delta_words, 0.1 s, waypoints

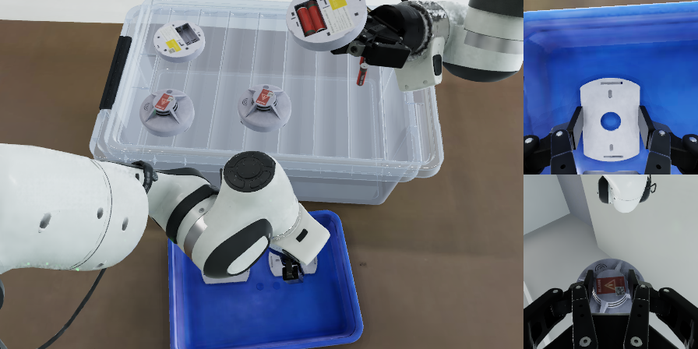R 79 458 465, -75 -44 -49, 59 -11 -80, 45. L 57 897 332, 23 97 1, 6 -1 -100, 60. Camera 910, -1 87 50, 100 1 0

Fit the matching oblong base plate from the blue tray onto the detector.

R right 0 tipaway 0 close 40 L left 4 up 69 near 1 tipaway 0 close 40
